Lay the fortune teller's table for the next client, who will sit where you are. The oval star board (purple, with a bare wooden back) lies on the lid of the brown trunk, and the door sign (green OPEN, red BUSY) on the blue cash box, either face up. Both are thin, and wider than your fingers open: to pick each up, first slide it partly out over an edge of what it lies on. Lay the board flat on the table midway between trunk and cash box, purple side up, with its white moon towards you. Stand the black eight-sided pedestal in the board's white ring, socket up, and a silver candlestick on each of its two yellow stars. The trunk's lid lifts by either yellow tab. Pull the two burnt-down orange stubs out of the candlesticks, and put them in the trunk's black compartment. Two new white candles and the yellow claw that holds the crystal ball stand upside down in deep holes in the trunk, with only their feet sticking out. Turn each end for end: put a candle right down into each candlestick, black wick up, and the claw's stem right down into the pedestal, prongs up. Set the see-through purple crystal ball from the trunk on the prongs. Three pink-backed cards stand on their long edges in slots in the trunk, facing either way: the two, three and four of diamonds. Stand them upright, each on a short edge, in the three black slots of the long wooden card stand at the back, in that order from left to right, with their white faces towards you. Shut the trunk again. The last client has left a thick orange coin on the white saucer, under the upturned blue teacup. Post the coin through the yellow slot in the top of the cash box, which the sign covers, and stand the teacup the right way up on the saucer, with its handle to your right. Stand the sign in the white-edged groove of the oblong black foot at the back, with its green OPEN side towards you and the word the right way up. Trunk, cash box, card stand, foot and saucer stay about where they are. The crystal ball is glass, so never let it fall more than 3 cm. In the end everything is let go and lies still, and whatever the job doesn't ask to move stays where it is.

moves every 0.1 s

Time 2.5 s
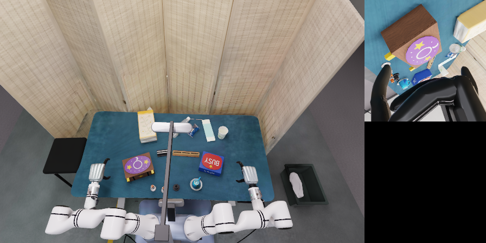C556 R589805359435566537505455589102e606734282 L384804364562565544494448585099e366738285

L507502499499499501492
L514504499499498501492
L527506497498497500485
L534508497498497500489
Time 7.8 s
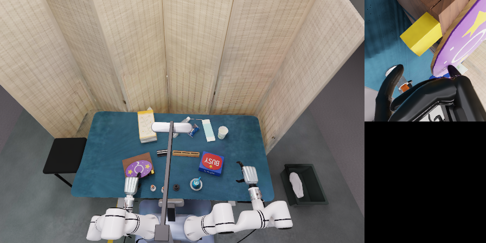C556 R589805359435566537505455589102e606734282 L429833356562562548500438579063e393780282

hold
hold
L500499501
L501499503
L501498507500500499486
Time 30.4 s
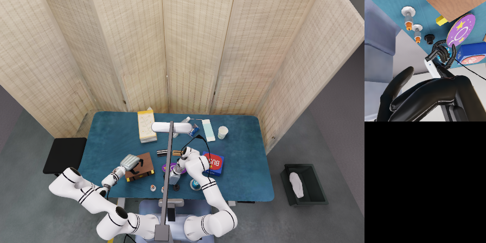C556 R484834369519577560467563430020e519722338 L434800363568570478539491591033e380705315

R499495501
hold
hold
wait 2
R500503500
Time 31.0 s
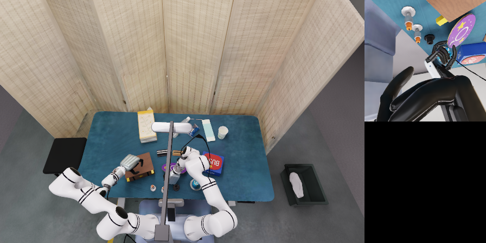C556 R484833369519577560467563430020e519722338 L434800363568570478539491591033e380705315

R501506501
R503511503
R504515505
R505517504
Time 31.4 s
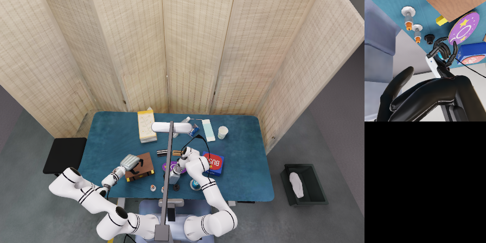C556 R484838371518577561467563430020e520726339 L434800363568570478539491591033e380705315

R505515503
R504510502
R503508502
R503508502
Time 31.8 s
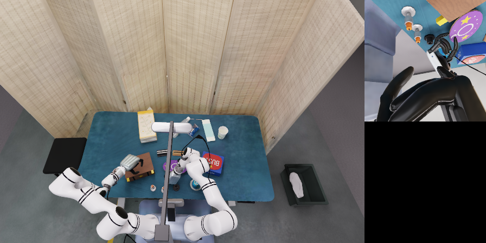C556 R485842372518577561467563430020e521731339 L434800363568570478539491591033e380705315

R503508502
R503508502
R503505501
R503505501
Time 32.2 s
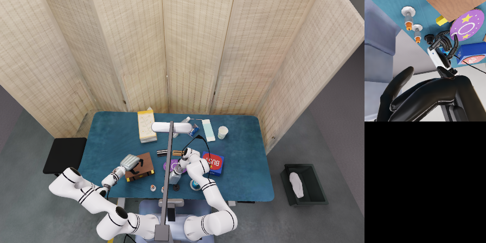C556 R485844372518577560467563430020e521734339 L434800363568570478539491591033e380705315

R503506502
R503506501
R502503500
hold
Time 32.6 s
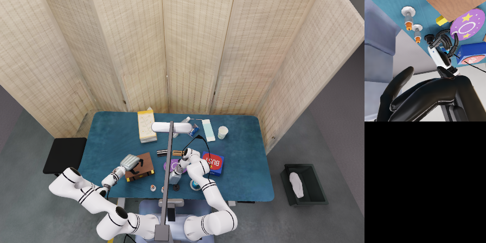C556 R486846373518577560467563430020e522736339 L434800363568570478539491591033e380705315

hold
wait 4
R502499501499501500511
R502497501498503500511
R504495503497506500524
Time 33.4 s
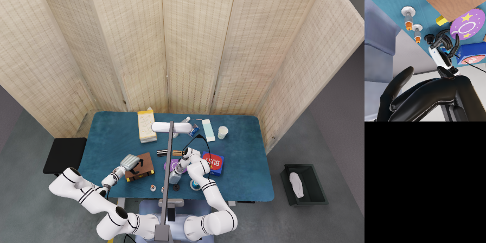C556 R487845373521579558465561429032e522736339 L434800363568570478539491591033e380705315

R504492505497508500520
R505492507497508500528
R504493506497508501521
R505494505497508501526
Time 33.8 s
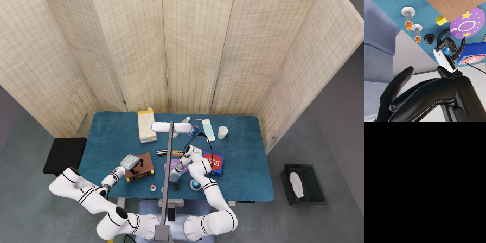C556 R489842375527581551457558431063e524735340 L434800363568570478539491591033e380705315

R504495504497507501518
R502497500499504500512
R500498496500502500506
R498498496500501500505
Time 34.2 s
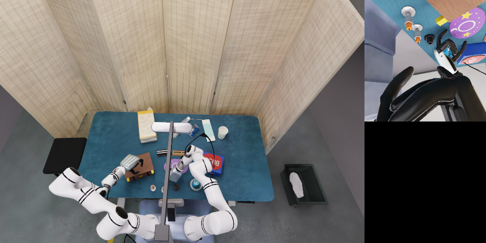C556 R490842374530582548453557432076e524733340 L434800363568570478539491591033e380705315

R497498497
R498499496
R498499497
R498499500
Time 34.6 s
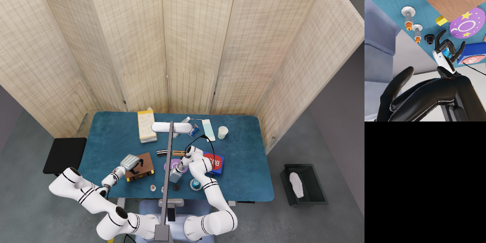C556 R490842373531582548453557433076e524732340 L434800363568570478539491591033e380705315

R498499501
R498499501
R498499500
R498499500
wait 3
R500494500
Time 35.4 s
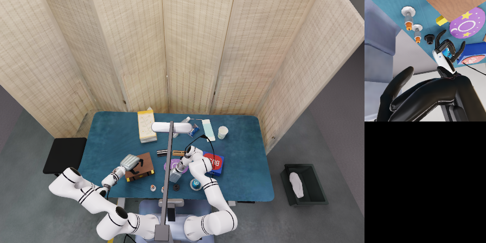C556 R490841373530582548452557433076e524731340 L434800363568570478539491591033e380705315

R500489500
R500478501500500501494
R500471500501501501494
R504472500503505503500
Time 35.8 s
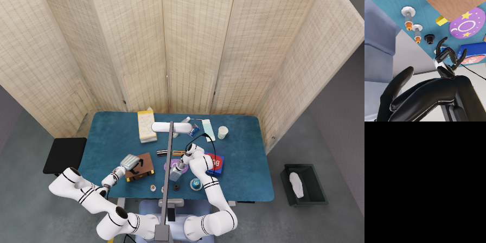C556 R490832373530582548451556434076e525722340 L434800363568570478539491591033e380705315

R507477500504508505500
R513485501505513508500
R515489502506516510500
R520493500505518510500
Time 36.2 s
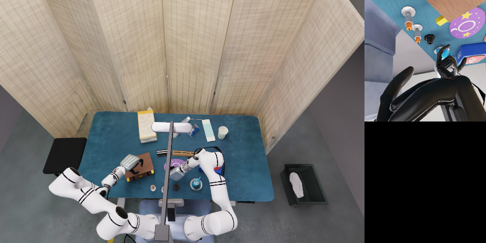C556 R494826372527582550434554447076e537713340 L434800363568570478539491591033e380705315

R518493501504518511500
R519495500502518511496
R519496500501518512500
R518496499501518512500
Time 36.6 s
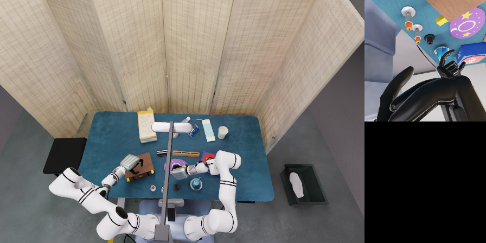C556 R500823372524584549416544467073e556714339 L434800363568570478539491591033e380705315

R518496498500518513500
R518496498499518513500
R518497498499517513500
R517497498498517514500
